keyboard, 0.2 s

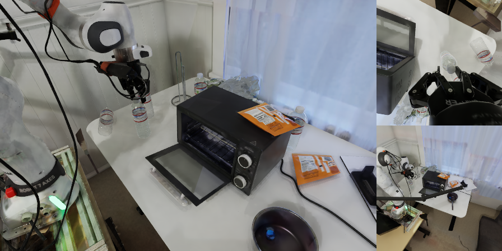R -232 436 737, 0 100 0, -87 0 49, 52. Camera 632, -4 62 78, 100 6 0

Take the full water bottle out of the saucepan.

> a1 r16
